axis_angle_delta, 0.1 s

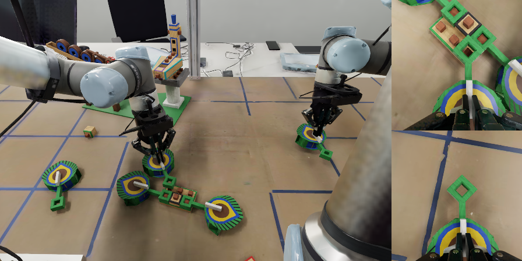R 488 -429 85, -25 -5 -97, -20 98 0, 6. L 373 88 78, -23 -14 -96, -48 88 -1, 7. Camera -67 -31 587, 74 2 -67, 2 -100 -1

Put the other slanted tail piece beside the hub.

right position: 0.0 0.0 0.0; rotation: -0.36 -0.80 -0.48 0.1; gripper: 0.0
left position: -0.1 0.0 -0.3; rotation: 0.18 0.62 0.76 0.1; gripper: 0.0
